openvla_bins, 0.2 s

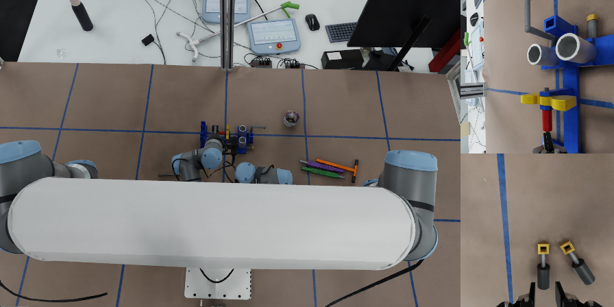R 172 178 1472, 40 35 85, -4 -92 40, 30. L -65 -91 1577, 1 -37 93, -4 93 37, 0. Camera 1505, 1 -40 -92

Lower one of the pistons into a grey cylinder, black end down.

119 134 140 129 152 118 75 121 133 112 119 140 94 94
